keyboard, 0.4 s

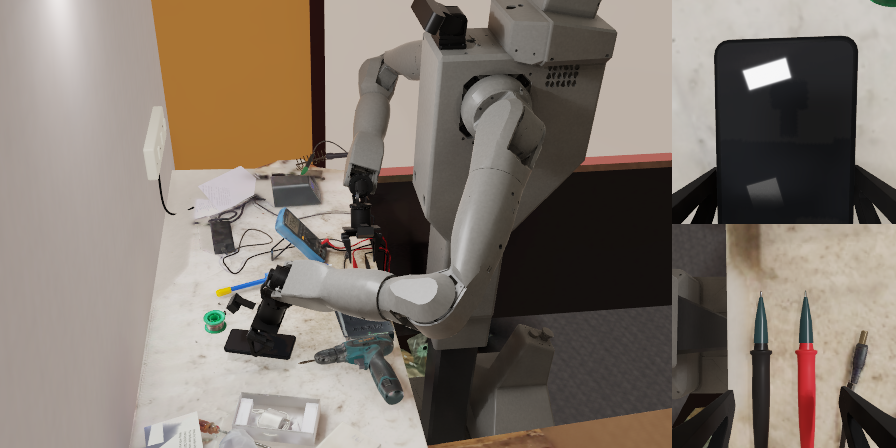R 75 1265 1676, 4 89 -46, -99 -1 -11, 65. L -190 1276 1349, -33 94 4, 19 3 98, 80. Camera 1316, 0 56 83, 100 0 0

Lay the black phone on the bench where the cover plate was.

L> a2 f17 w43 i1 e7 x11
